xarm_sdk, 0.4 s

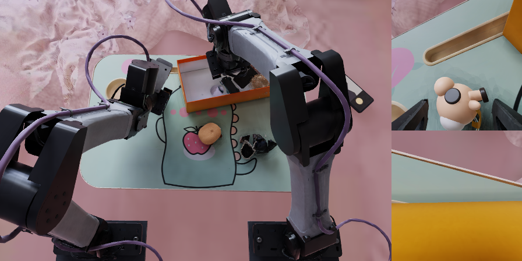R 450 -82 22, 22 -8 -97, 25 -96 14, 47. L 390 124 24, 65 -6 -75, -35 -91 -23, 56. Camera 48 4 714, 30 0 -95, 1 -100 0
right.set_servo_cartesian([449.9, -81.9, 22.2, 172.0, -10.9, 15.9])
right.set_gripper_position(441)
left.set_servo_cartesian([389.6, 124.0, 23.9, -163.2, -38.1, -31.4])
left.set_gripper_position(527)

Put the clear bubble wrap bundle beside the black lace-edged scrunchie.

right.set_servo_cartesian([448.6, -84.0, 51.1, 171.9, -11.4, 15.9])
right.set_gripper_position(414)
left.set_gripper_position(531)
